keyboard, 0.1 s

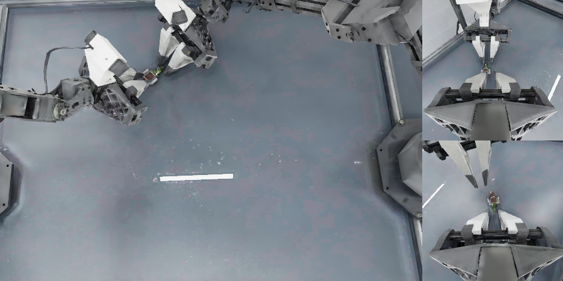R -102 783 396, -62 61 -50, -56 11 82, 23. L -147 734 333, 57 64 52, 67 0 -74, 18. Camera 798, 0 96 28, 100 0 0

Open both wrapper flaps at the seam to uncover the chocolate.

R> d5 r8 w4 i1 e1 L> a5 r2 s4
